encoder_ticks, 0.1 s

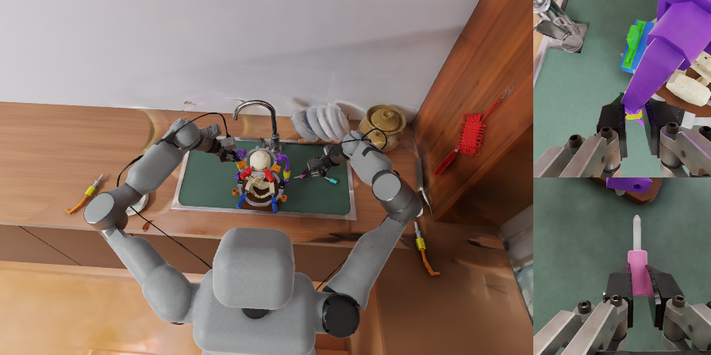R joints -130 -60 64 59 66 25 -59, 616 -155 68, 7 54 -84, 92 29 26, 14. L joints -30 -41 51 -82 -39 41 60, 608 132 179, 28 -50 -82, -94 -30 -13, 12. Camera -163 -35 1227, 55 3 -84, 6 -100 0
571,1366,2771,2719,2802,2335,1380,14,1709,1580,2628,1117,1609,2519,2735,12

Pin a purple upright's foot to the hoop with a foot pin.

582,1361,2768,2742,2793,2319,1399,0,1666,1565,2684,1141,1580,2521,2748,0
